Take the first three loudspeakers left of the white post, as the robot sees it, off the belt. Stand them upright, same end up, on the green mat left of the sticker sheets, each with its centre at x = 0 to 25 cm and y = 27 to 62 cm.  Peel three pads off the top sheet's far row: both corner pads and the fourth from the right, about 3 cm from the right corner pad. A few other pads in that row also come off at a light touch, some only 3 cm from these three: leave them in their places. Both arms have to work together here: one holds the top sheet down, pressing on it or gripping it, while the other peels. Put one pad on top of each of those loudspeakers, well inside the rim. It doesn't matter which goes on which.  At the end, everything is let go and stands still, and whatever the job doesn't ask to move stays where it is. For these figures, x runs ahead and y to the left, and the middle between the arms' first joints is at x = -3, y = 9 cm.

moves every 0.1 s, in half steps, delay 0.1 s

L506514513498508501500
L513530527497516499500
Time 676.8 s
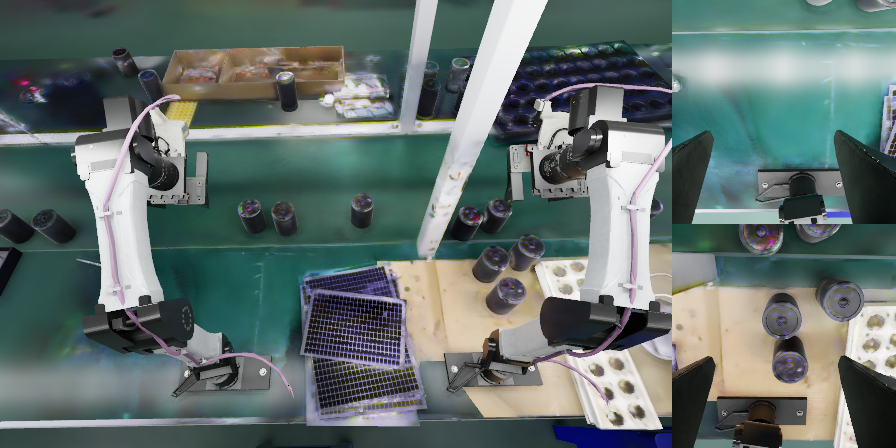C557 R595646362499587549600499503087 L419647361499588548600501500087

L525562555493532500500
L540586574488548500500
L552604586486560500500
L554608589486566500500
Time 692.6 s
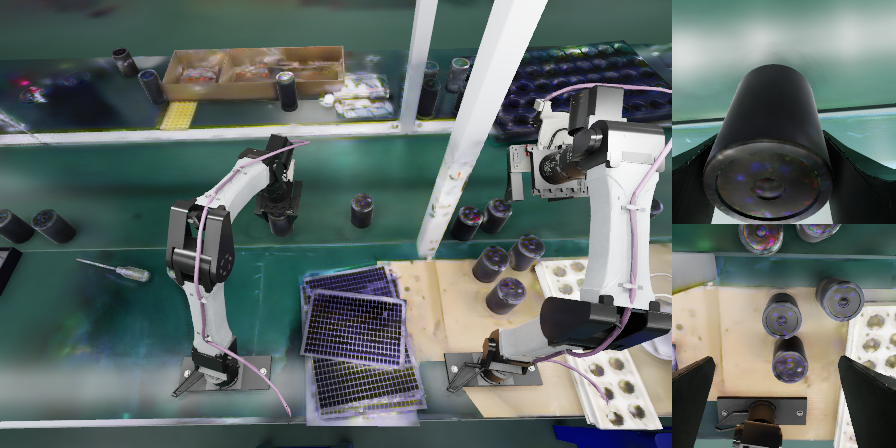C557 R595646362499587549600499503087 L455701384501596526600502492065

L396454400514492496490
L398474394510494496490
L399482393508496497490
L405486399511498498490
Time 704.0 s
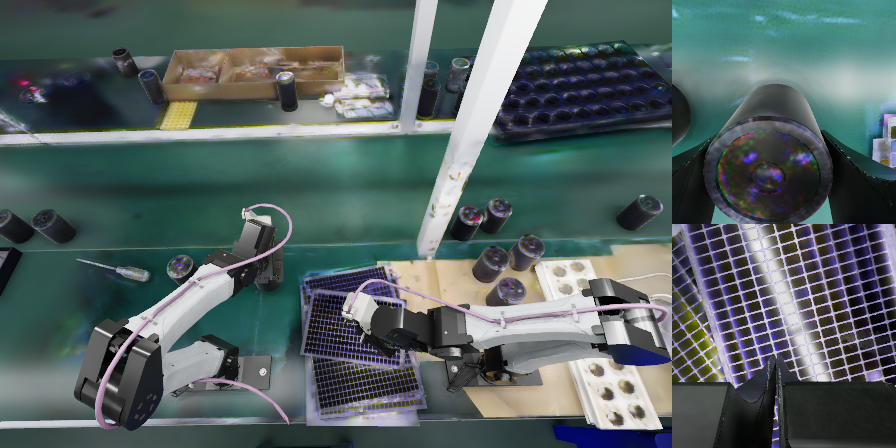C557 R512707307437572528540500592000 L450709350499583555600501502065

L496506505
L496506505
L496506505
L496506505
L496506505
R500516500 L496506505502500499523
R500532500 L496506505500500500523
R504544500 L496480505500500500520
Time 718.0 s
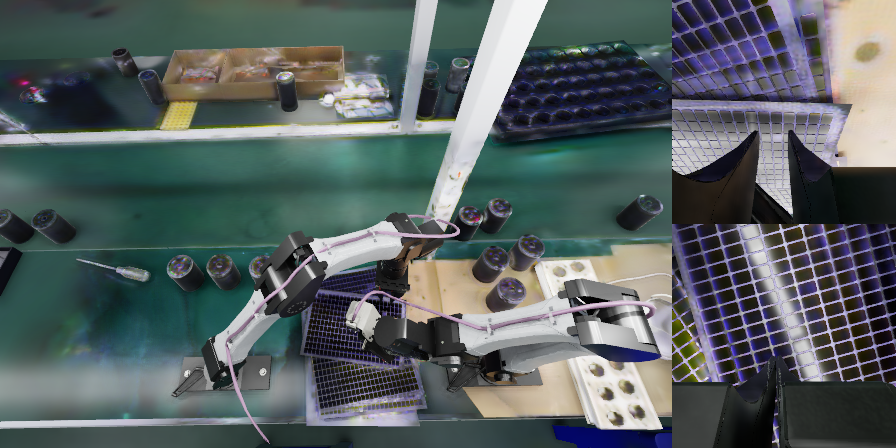C557 R512716307433569529540499592000 L527714332496600500599504487020

R516520495496500493500 L518484505506500494500
R516522495496500490500 L518484505506500494500
R517522497496500490500 L515484505504500495500
R517520497497500492500 L512486504
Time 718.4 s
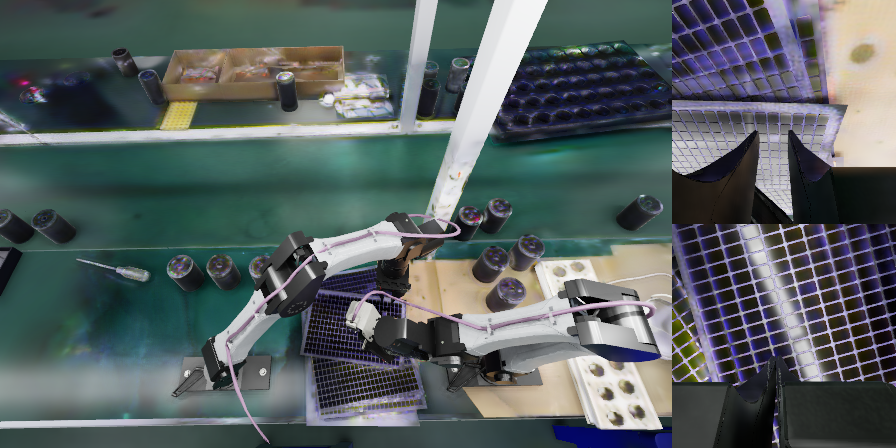C557 R512716307433569529540499592000 L529713333498600501599502487020

R517520497496500493500 L506492501
R517522497496500490500
R516522495496500490500
R516520495496500490500
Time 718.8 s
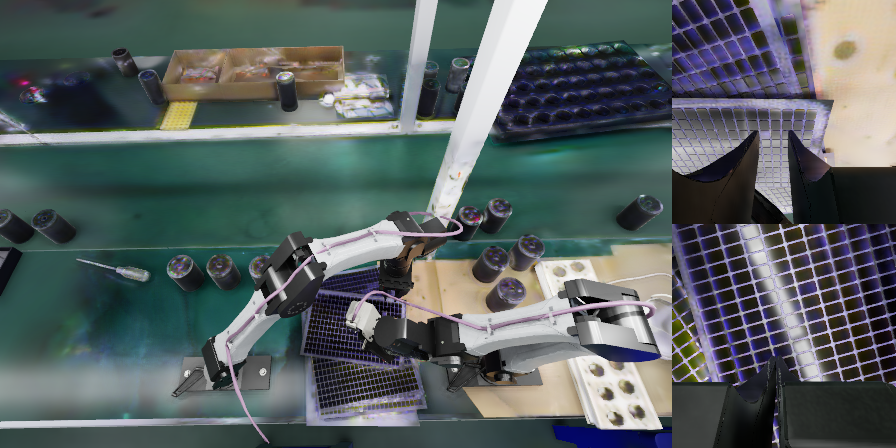C557 R512716307433569529540499592000 L530712333500600502599501487020

R516520495497500492500
R516520495496500493500
R517522497496502490500
R517522497496500490500 L499512498
R517520497497500492500 L500522496
R517520497496500493500 L497530495
R517522497496500490500 L489536490
R517522497496500490500 L487538491497502507500
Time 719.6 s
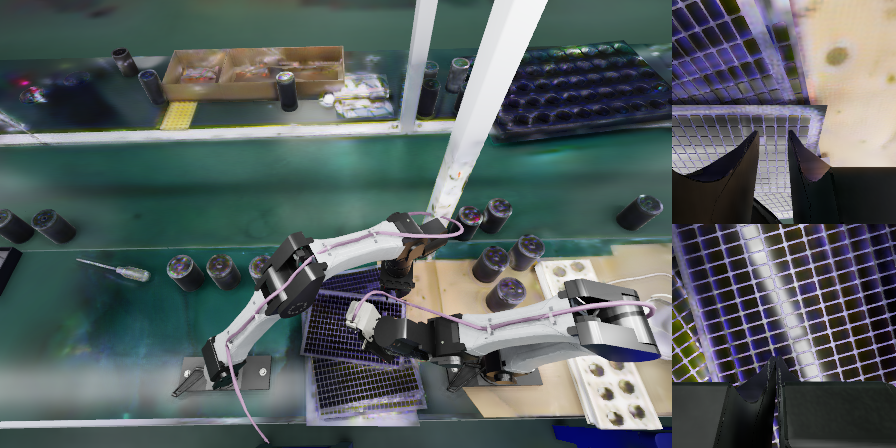C557 R512716307433569529540499592000 L531713334501600503599499487020

R516520495496500490500 L485540491497502507500
R516520495497500492500 L486534492499502506500
R516520495496500493500 L483528492497502507500
R517522497496500490500 L486520492497502507500
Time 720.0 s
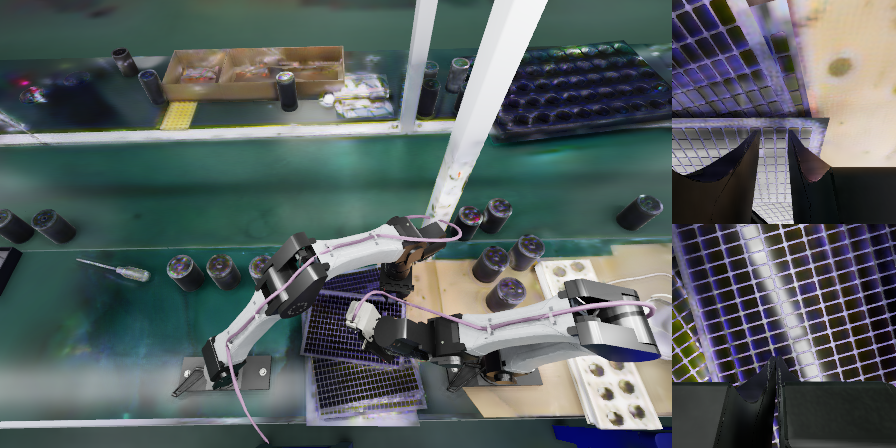C557 R512716307433569529540499592000 L531716333501600504599499487020

R517522497496500490500 L487518494496500505500
R517520497497500492500 L489518493
R517520497497500492500 L489518493496500505500
R517520497496500490500 L489516493
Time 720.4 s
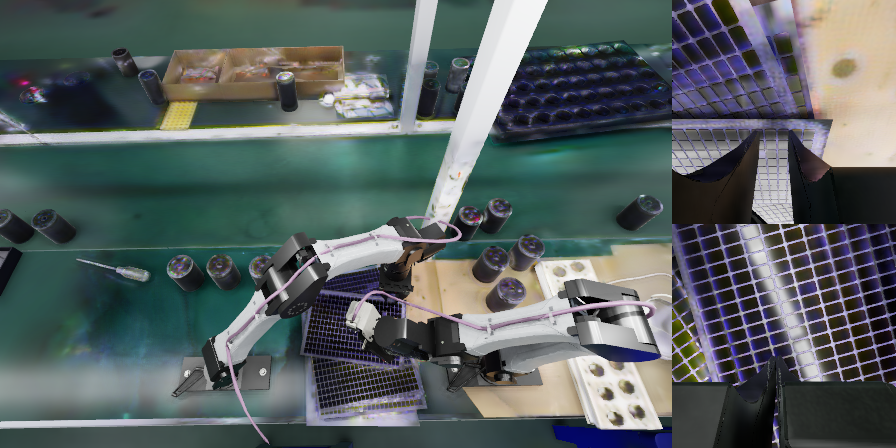C557 R512716307433569529540499592000 L530717333500600503599500487020

R517522497496500490500 L492512495
R517522497497500492500 L496506498
R516520495497500492500 L496506498
R517522497496500490500 L496506498
R517522497496500490500 L496506498
R517520497496500490500 L496506498
R516520495497500492500 L496504498
R516520495496500493500 L496504498
R517520497496500490500 L496504498
R517522497496500490500 L496504498
R517520497497500492500 L496504498
R516520495497500492500 L496506498498500501479
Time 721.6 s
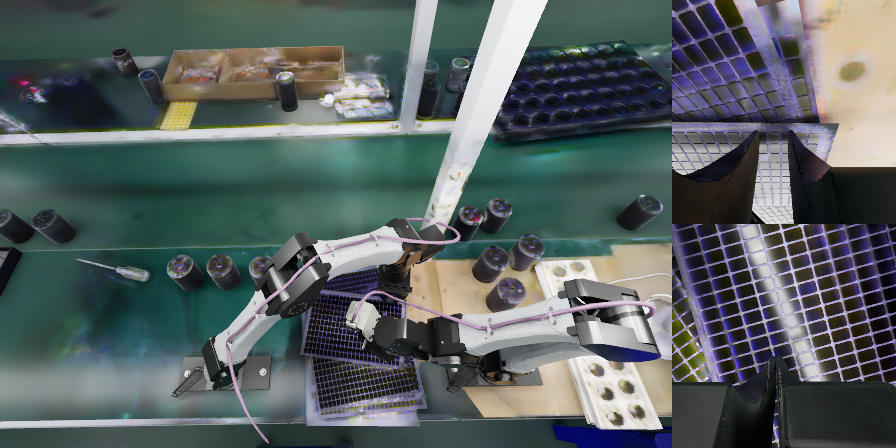C557 R512716307433569529540499592000 L530718333500600503599501487020

R517520497496500490500 L496506498498500501479
R517520497496500490500 L493506500500500504491
R517520497497500492500 L494506499
R514520496496500493500 L496504500
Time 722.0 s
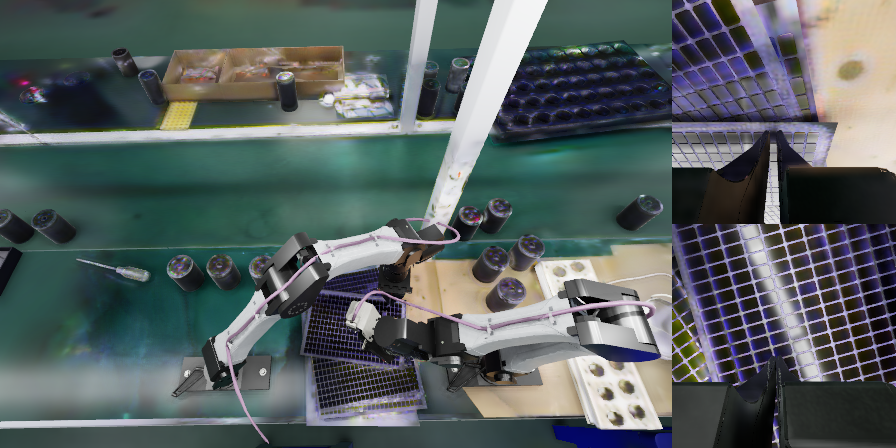C557 R512716307433569529540499592000 L530718333500600502599500487005

R517520497496500490500 L496500500501500502500
R517520497496500490500 L498490501502500499496
R516520495497500492500 L498482501503500498496
R516520495496500493500 L501470502504500495496
R517522497496500490500 L502458503506500491496
R517520497496500490500 L494438502503500498496
R516520495496500490500 L486416500500500504496
R516520495497500492500 L491418501
R515520498497500492500 L512440511506502491496
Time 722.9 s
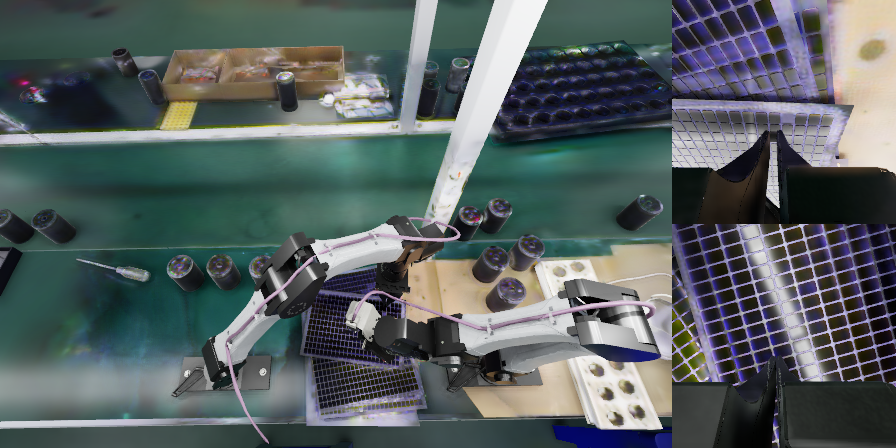C557 R512716307433568529539499592000 L525713330492600498599507487005

R518520498496502490500 L524454520509502485496
R517522497496502490500 L523456518509502485496
R517520497497500492500 L523456518509500485496
R517520497497502492500 L522454517509500485496
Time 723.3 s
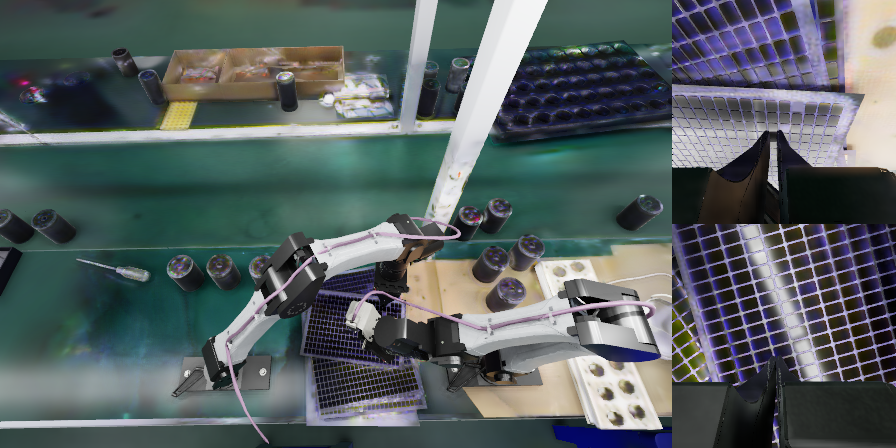C557 R512716307433568529539499592000 L526712331493600499599506486005

R518522498496502490500 L519458514509500487496
R518522498496502490500 L514466510506500491496
R518520498496502490500 L507470507505500492496
R517520497497500492500 L503478505504500495496
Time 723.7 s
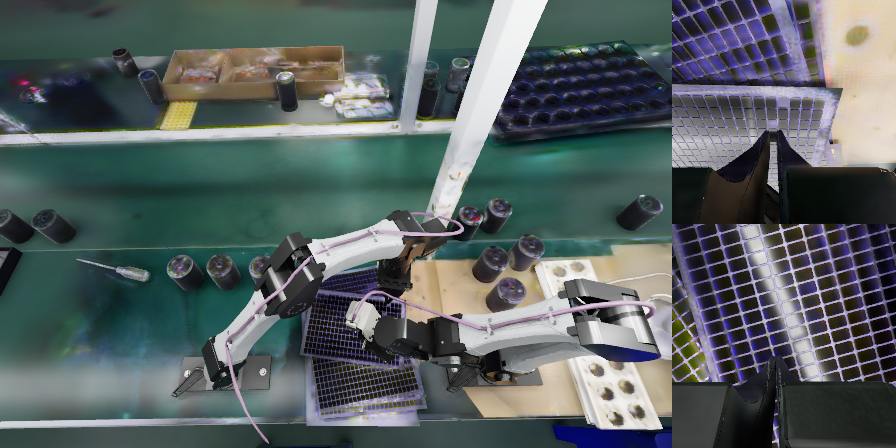C557 R512716307433568529539499592000 L529709332498600501599502486005

R517520497497500492500 L499486503
R518522495496500490500 L498496501
R518522498496502490500
R517522497496502490500
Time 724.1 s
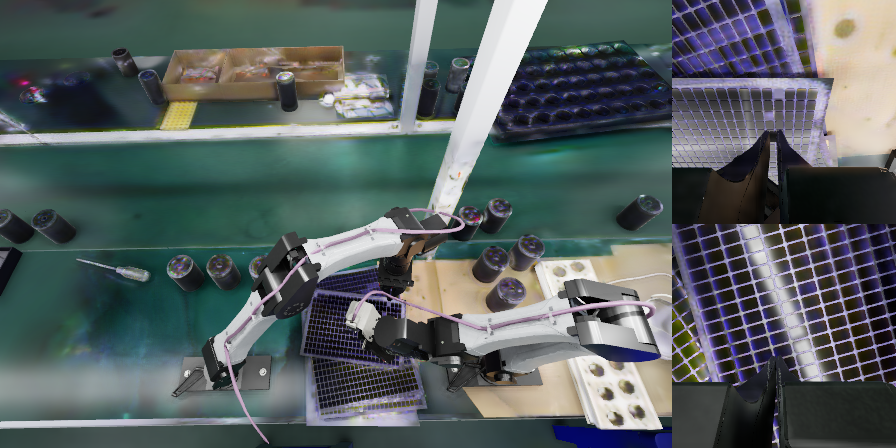C557 R512716307433568529539499592000 L529707332499600503599501486005

R517520497496500490500
R517520497497500492500
R517520497497500492500
R517522497496500490500
R518522498496502490500 L476492499
R517522497496500490500 L454480498
R517520497496500490500 L407460499
R517520497496500490500 L375448508
R516520495497500492500 L356450520
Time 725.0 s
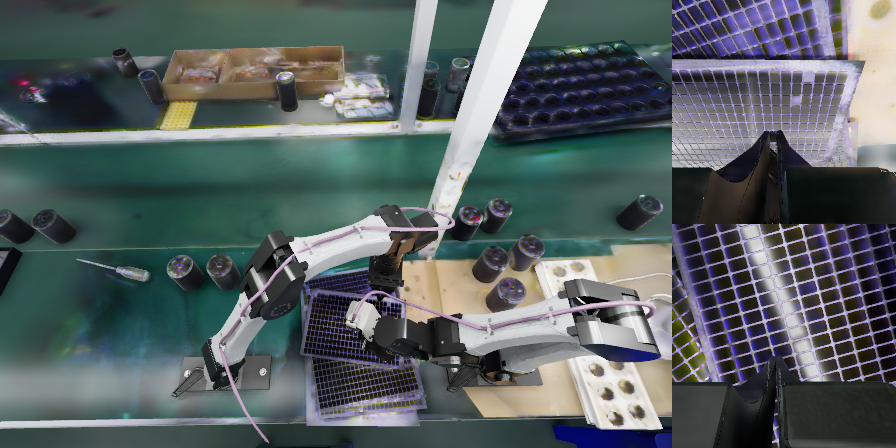C557 R512716307433568529539499592000 L517701332499600502599502487005

R516520495497500492500 L349462527
R518522495496500490500 L347478531
R518522498496502490500 L346486533498506504496
R518522498496502490500 L345492532497508502496
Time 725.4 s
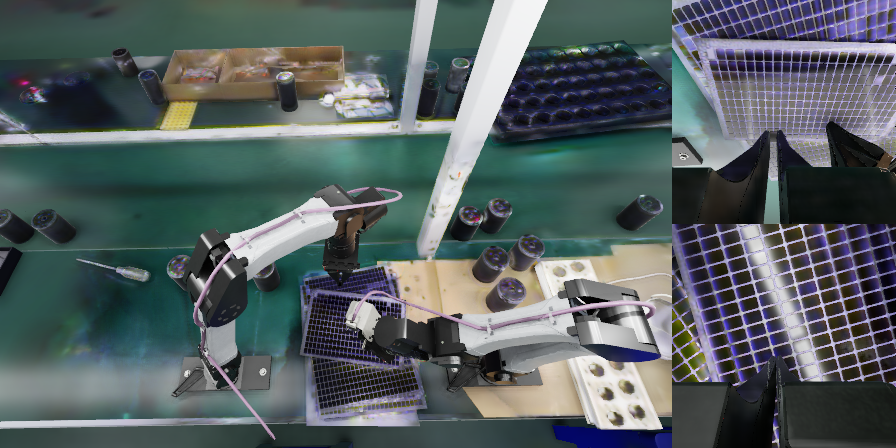C557 R512716307433568529539499592000 L493692338501600504600500490005

R517520497496500490500 L345494527495510503496
R517520497497500492500 L343498521495512503496
R517520497497500492500 L345502517493512504496
R517522497496500490500 L342508512492514503496
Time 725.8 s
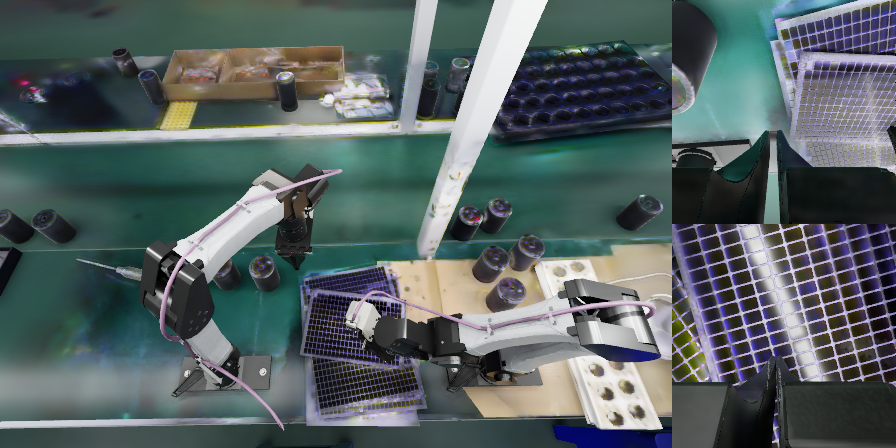C557 R512716307433568529539499592000 L467688346501600506600500492005

R517522497496500490500 L343512509491514501496
R517522497496500490500 L345516506491516501496
R518520495496500490500 L350518505490518499496
R518520495496500490500 L367524503490518499496
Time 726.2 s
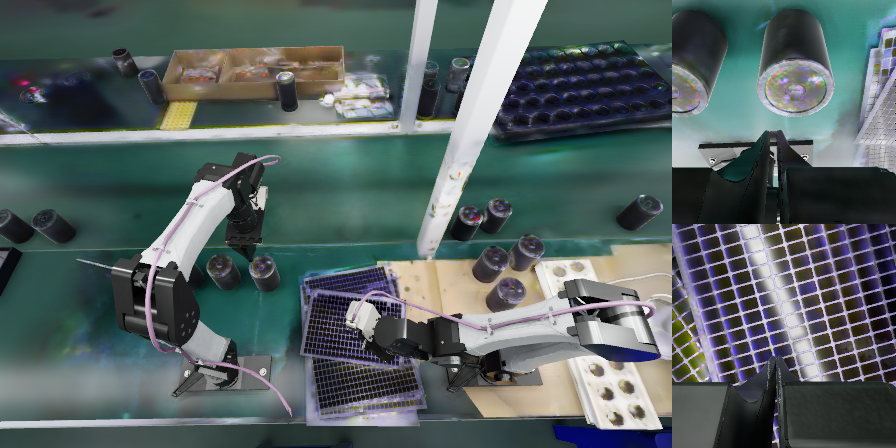C557 R512716307433568529539499592000 L439687350498600506600502494005

R516520495497500492500 L385530502491518496496
R514520496497500492500 L432550498490518495496
R517520497497500492500 L469568496490516495496
R518522498496502490500 L498574489486512492496
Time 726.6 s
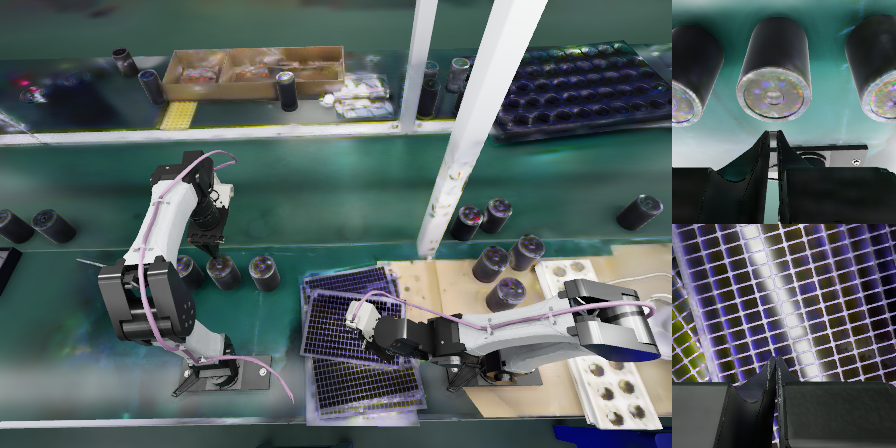C557 R512716307433568529539499592000 L423689352497600508599504489005

R518522498496502490500 L508568486486508492496
R517522497496500490500 L509550487487504491496
R517520497496500490500 L510540486487502491496
R517520497496500490500 L510534486489500493496
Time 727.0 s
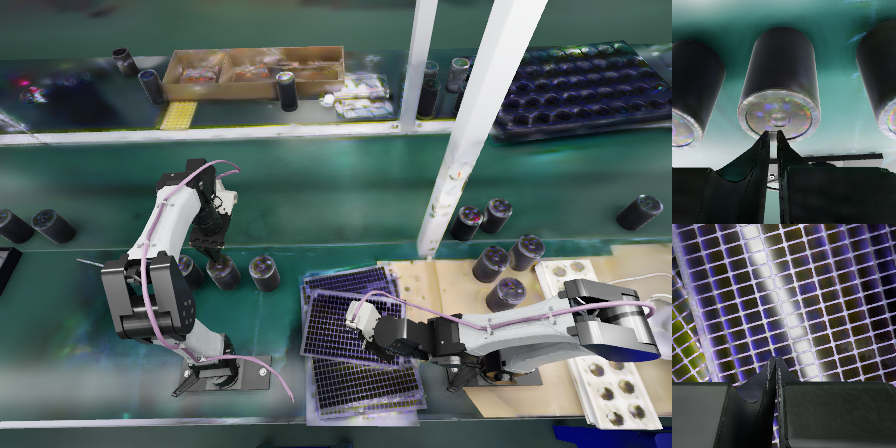C557 R512716307433568529539499592000 L423694352497600507599504486005

R517520497497500492500 L510534486489500493496
R516520495497500492500 L509532487489500493496
R518522495496500490500 L510530489490500492496
R518522498496500490500 L508524490490500492496
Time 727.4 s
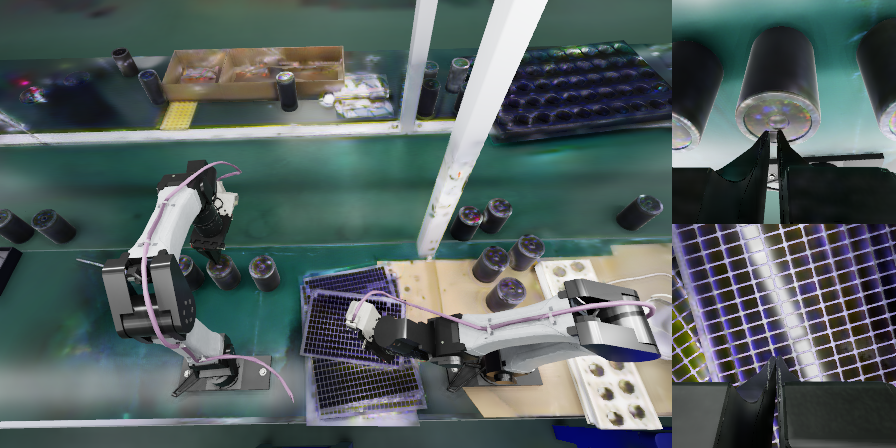C557 R512716307433568529539500592000 L423696351498600504599503486005

R518522498496500490500 L506514494494498494496
R518522495496500490500 L503506498
R517520494496500490500
R517520494496500490500
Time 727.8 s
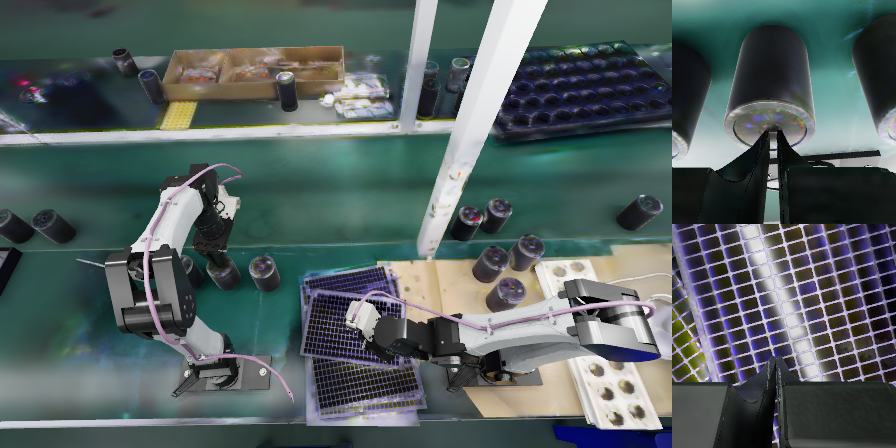C557 R512716307433568529539500592000 L424697351500600502599500486005

R516520495497500492500
R515520498497500492500
R518520498497502492500
R518522498496502490500 L500500500500500500515
R518522498496500490500 L500500500500500500515
R517520497496500490500 L500498500500500500512
R518520495496500490500
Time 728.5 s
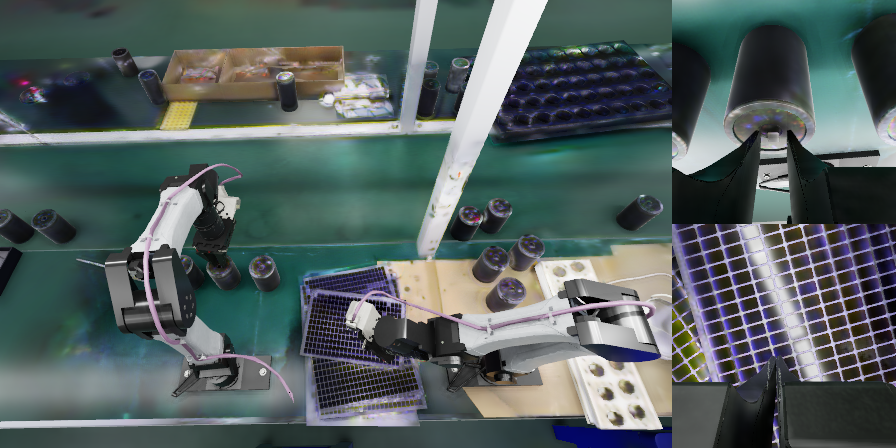C557 R512716307433568529539500592000 L424698351500600502599500486019

R516520495497500492500 L504472500
R514520496497500492500 L509446499
R517520497496500490500 L553440495
R518522498496502490500 L595444501511498502500
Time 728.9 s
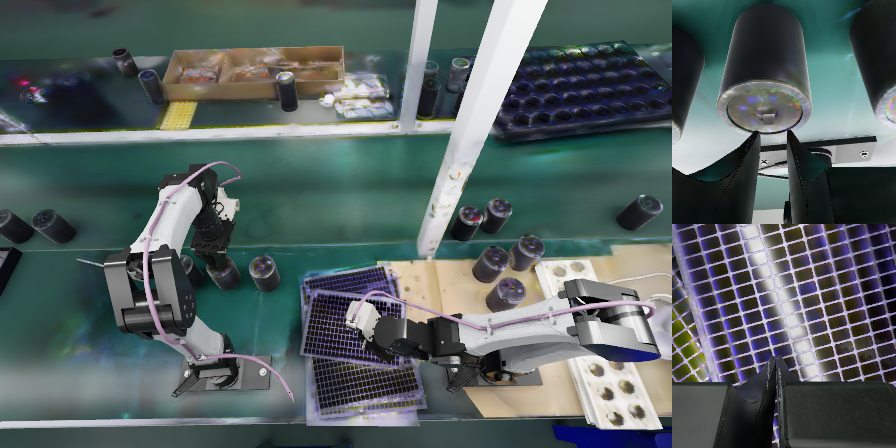C557 R512716307433568529539500592000 L425694348501600498599499486019

R517520497497500492500 L635460488511496502500
R517520497497500492500 L646464484513490501500
R517522497496500490500 L649472481514486500500
R518522498496500490500 L650478479513484501500
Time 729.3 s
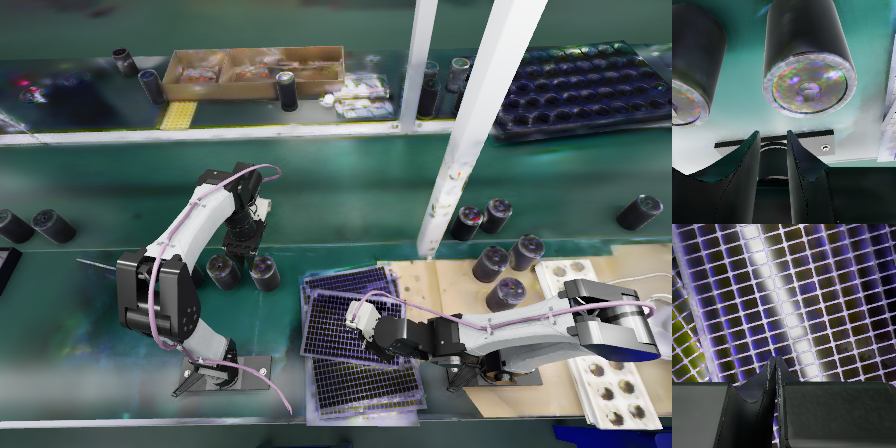C557 R512716307433568529539500592000 L449692344500600497598500481019

R517520497496500490500 L651482480512482500500
R518522495496500490500 L653488484510480501500
R516520495497500492500 L654500485507480500500
R516520495497500492500 L656506489509482499500
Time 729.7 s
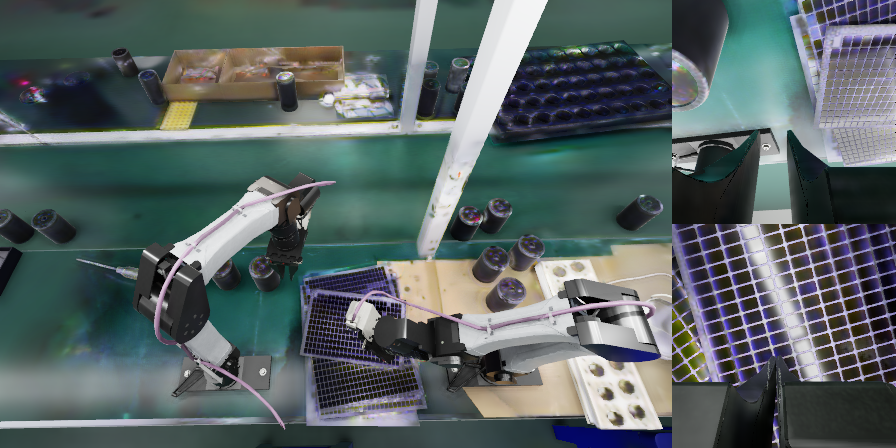C557 R512716307433568529539500592000 L474693338499600497599501483019

R518522495496500490500 L657508491511482498500
R518522498496502490500 L658508492511484498500
R518522498496500490500 L658508492511484498500
R517520497496500490500 L658510492511486498500
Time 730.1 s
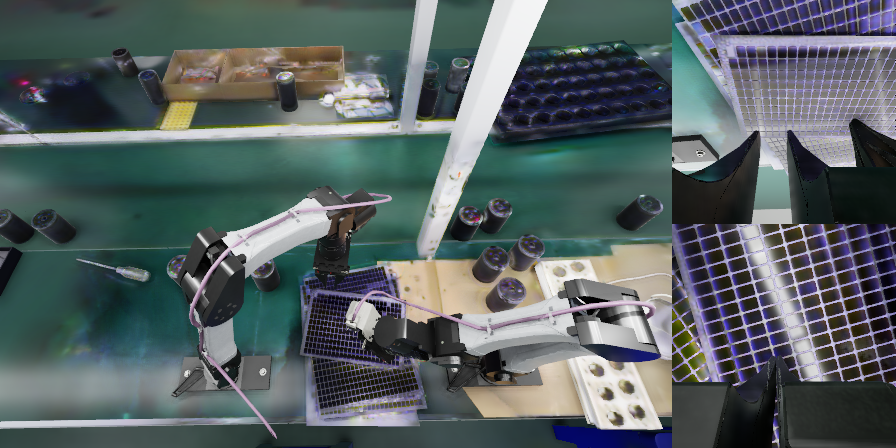C557 R512716307433568529539500592000 L500697335499600498599501487019

R518522495496500490500 L656512489509488499500
R516520495497500492500 L653514488509488499500
R516520495497500492500 L634528491509490499500
R517522497496500490500 L616540496509492499500
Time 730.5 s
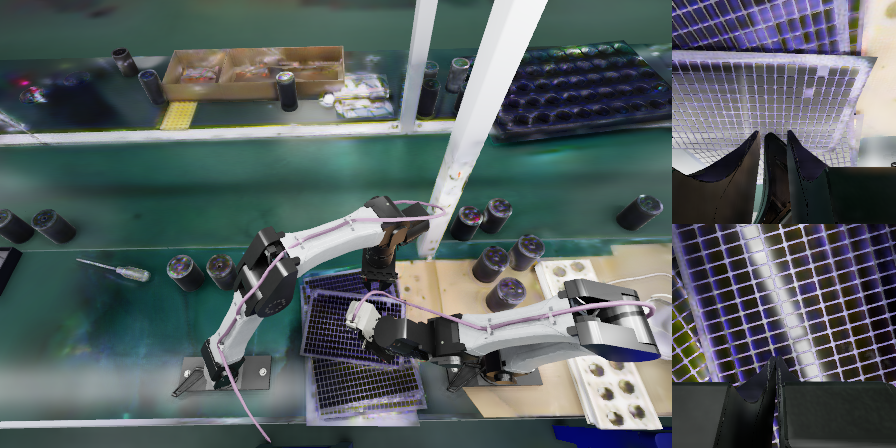C557 R512716307433568529539500592000 L525703332499600499600501491019

R518522498496502490500 L580548499509494499500
R518522498496500490500 L559550503509496499500
R517520497496500490500 L535526504509496499500
R518522495496500490500 L526504507511498498500
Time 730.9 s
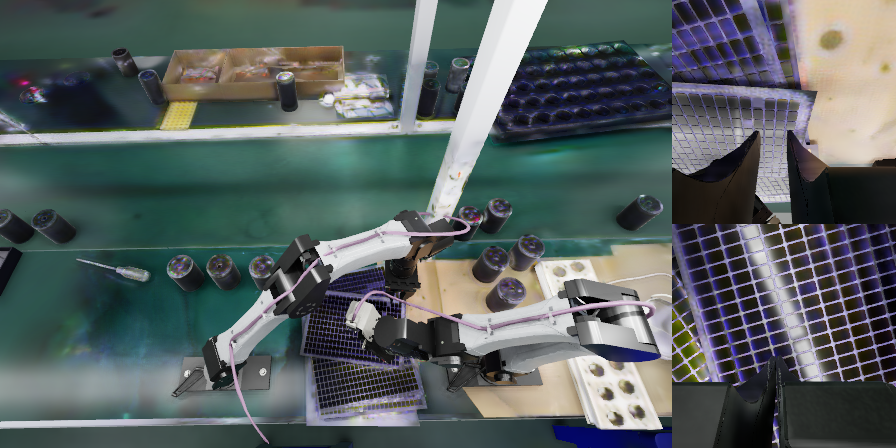C557 R512716307433568529539500592000 L534713331497600498600503494019

R516520495497500492500 L519488507510500496500
R516520495497500492500 L519486507511502495500
R518522495496500490500 L515488505511502498500
R518522498496502490500 L515488505511502498500
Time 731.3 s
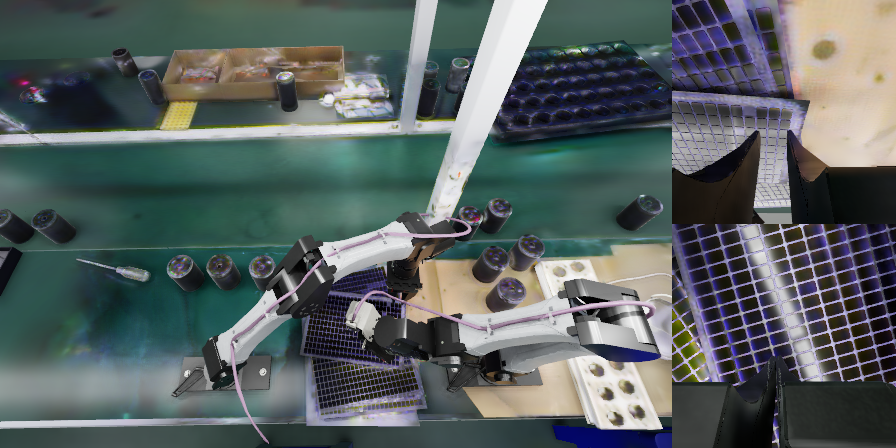C557 R512716307433568529539500592000 L535712331498600499600502495019

R518522498496500490500 L511492502508502497500
R517520497496500490500
R518522495496500490500
R516520495497500492500
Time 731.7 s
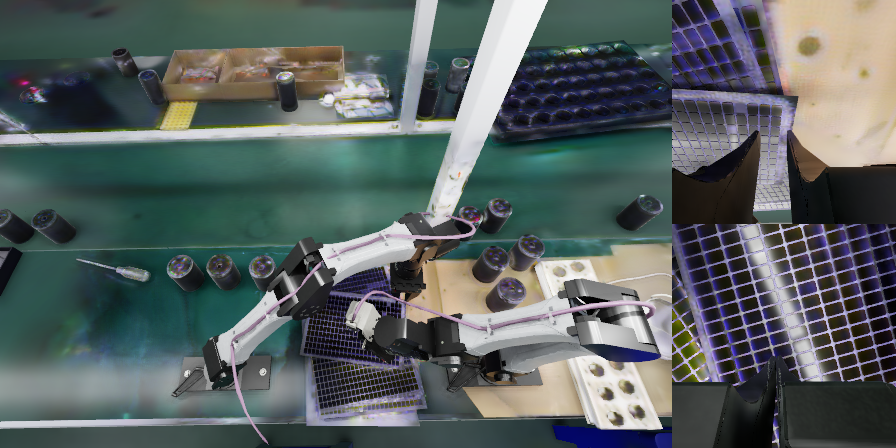C557 R512716307433568529539500592000 L536711332499600502600501494019

R516520495497500492500
R518522495496500490500
R518522498496500490500
R518522498496500490500
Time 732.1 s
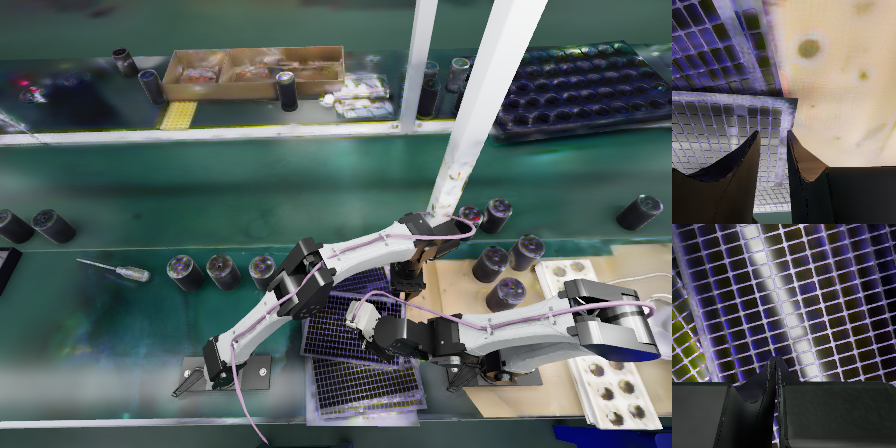C557 R512716307433568529539500592000 L536711332499600503600501494019

R518522495496500490500 L499512498
R517522494496500490500 L501524497
R517522494496500490500 L495532496
R517520497496500490500 L491532494497500507500
R517520497496500490500 L491532494497502507500
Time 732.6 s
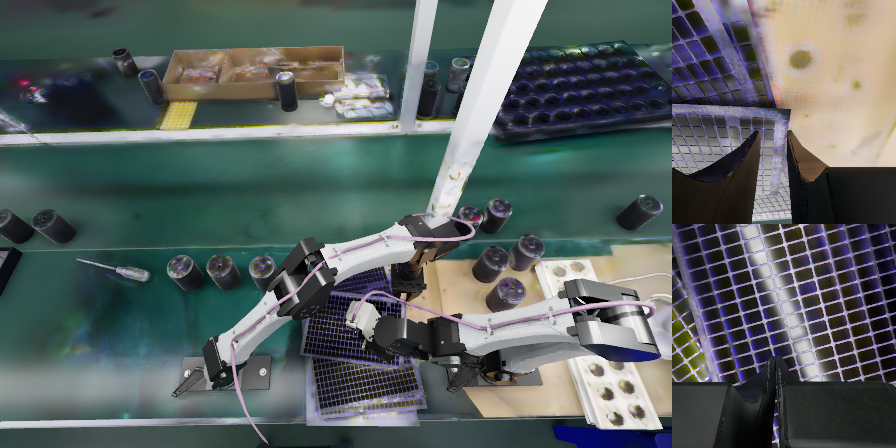C557 R512716307433568529539500592000 L538714332501600503600500494019

R517520497497500492500 L491534494
R514520496497500492500 L490532492497502507500
R517520497496500490500 L487526491497500507500
R518522498496500490500 L490520495
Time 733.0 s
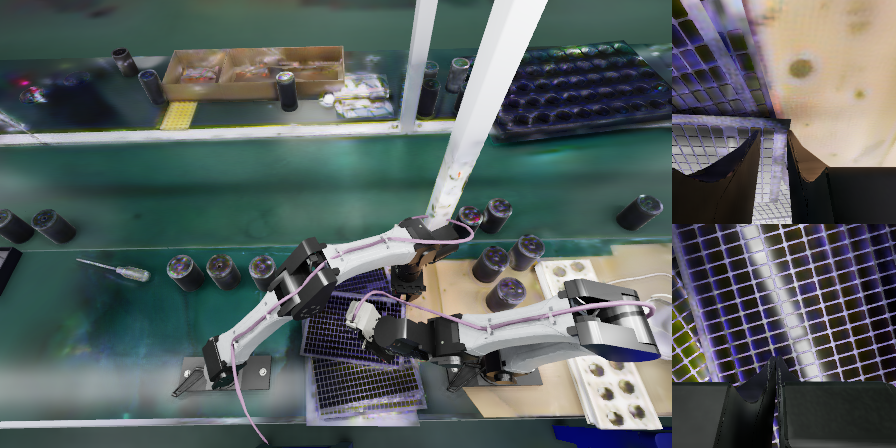C557 R512716307433568529539500592000 L538716332501600503600500494019

R517520497497500492500 L490516495
R516520495497500492500 L490512495
R518522495496500490500 L490512495
R518522498496500490500 L492510495
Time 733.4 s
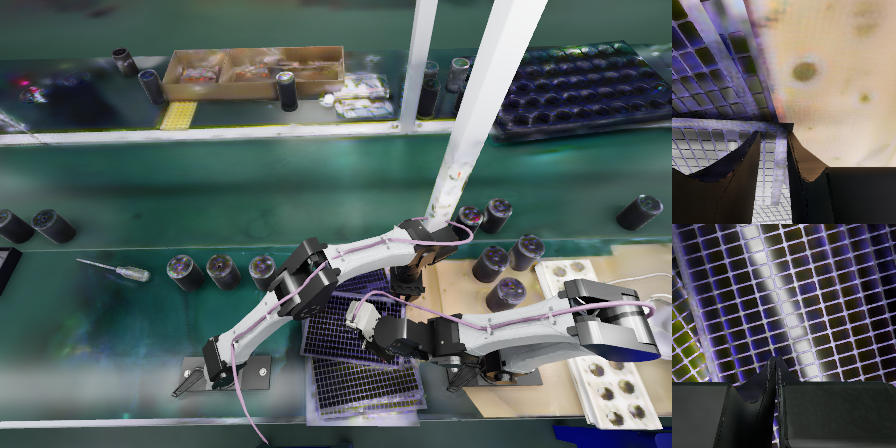C557 R512716307433568529539500592000 L537717332500600503600501494019

R517522497496500490500 L496506498
R518522495496500490500 L496506498
R518520495496500490500 L496506498
R518520495496500490500 L496506498
R516520495497500492500 L496506498
R514520496497500492500 L496506498
R517520497497500492500 L496506498
R518522498496502490500 L496506498
R518522498496502490500 L496506498
R518520498496500490500 L496504498
R517520497496500490500 L496504498
R516520495497500492500 L497504499
R516520495497500492500 L497504499
R517520497496500490500 L497504499
R518520498496500490500 L497504499
R517520497497500492500 L499504498
R516520495497500492500 L497504499
R518520495496500490500 L497504499
R518520498496502490500 L497504499
R517520497497500492500 L497504499
R515518498497500492500 L497504499
R518520498496500490500 L497504499
R518520498496500490500 L497504499498502501481
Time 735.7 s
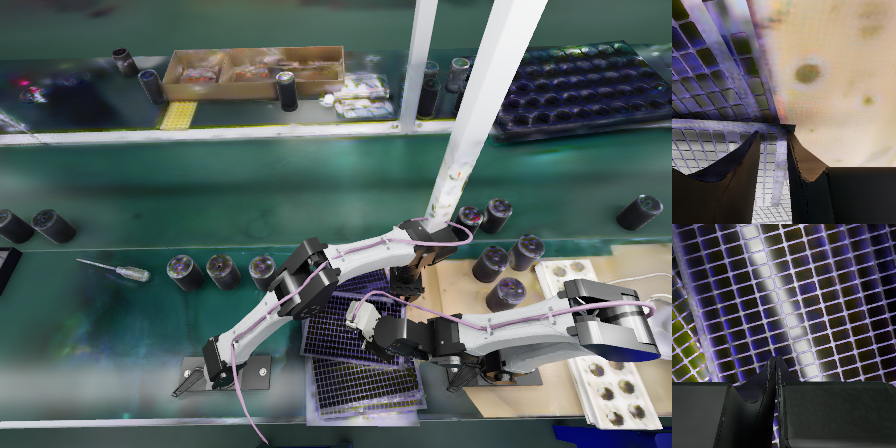C557 R512716307433568529540500592000 L537718332500600503600501494019

R516520495497500492500 L497504499498502501481
R516520495497500492500 L498506501501502502492
R517520497497500492500 L500506500
R518520498496500490500 L500502500
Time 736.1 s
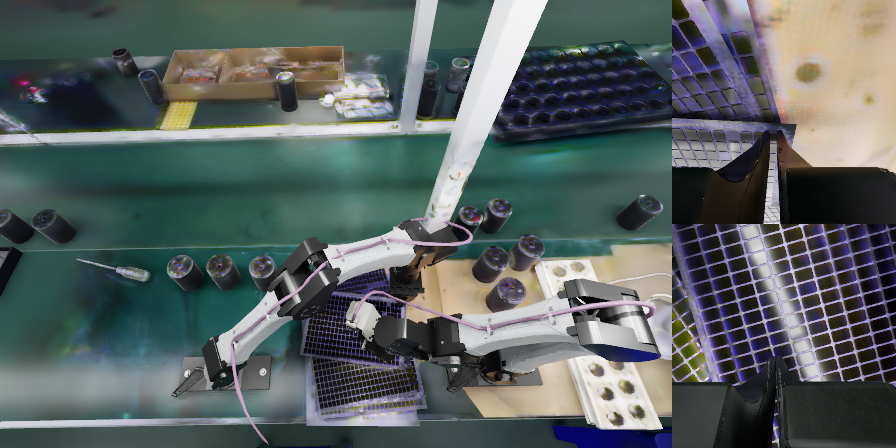C557 R512716307433568529540500592000 L537718332500600503600501494005

R517520497496500490500 L498500501
R518520495496500490500 L501490502501500497496
R516520495497500492500 L505482504503500493496
R514518496497500492500 L507470503505500492496
R517520497497500492500 L507458503504500491496
R518520498497500492500 L497438502502500496496
R518520498496500490500 L491416501500500500496
R518522495496500490500 L494418502
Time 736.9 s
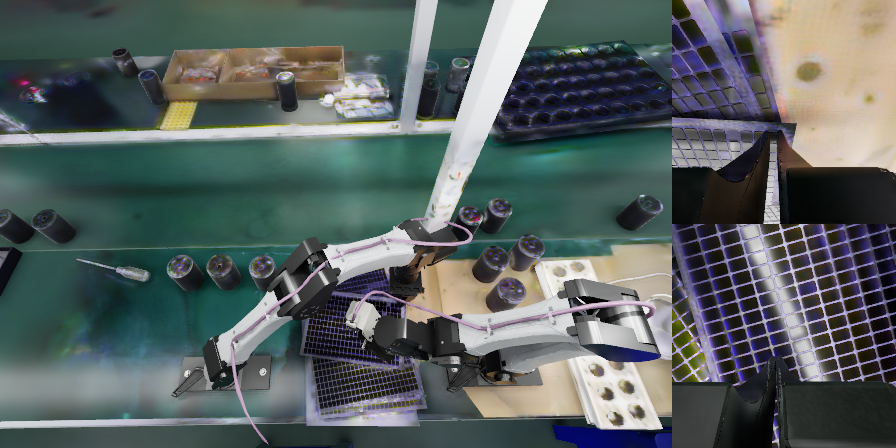C557 R512715307433568529539500592000 L534715331495600501600505494005

R517520497497500492500 L514438510504500491496
R517520497497500492500 L530454517508500483496
R519522497496502490500 L527458516506500484496
R519522497498500489500 L524458516506500484496
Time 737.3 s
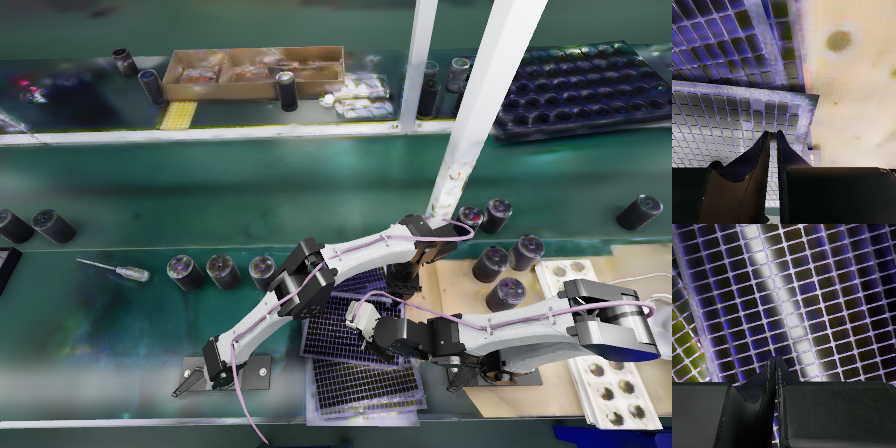C557 R512715307433568529539500592000 L533712330492600500600508494005

R519522497496502490500 L526458515506500484496
R518520498497502492500 L520464513506500487496
R518520498497502492500 L514470510505500490496
R519522497496502490500 L506478506503500493496
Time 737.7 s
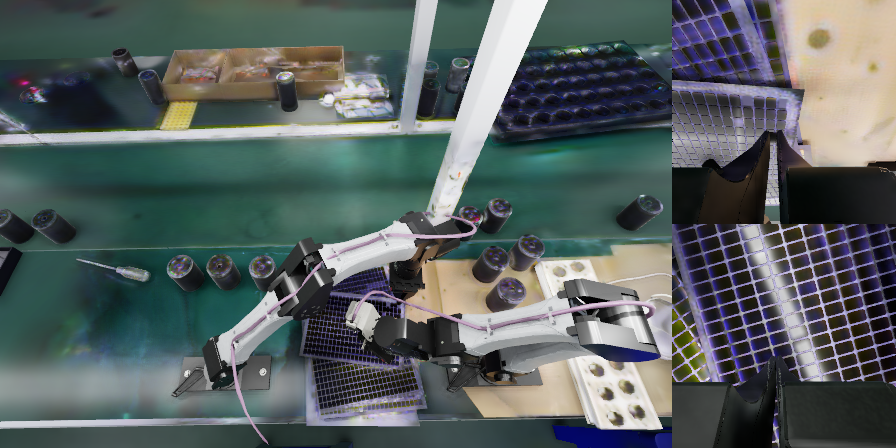C557 R512715307433568529539500592000 L535710331497600502600503493005

R521522499498502489500 L502482503
R518520498496502490500 L502482503
R518520498497502492500 L502482503
R518520498497502492500 L502482503
R518520498497502492500 L503484501
R519522500496502490500 L503488501
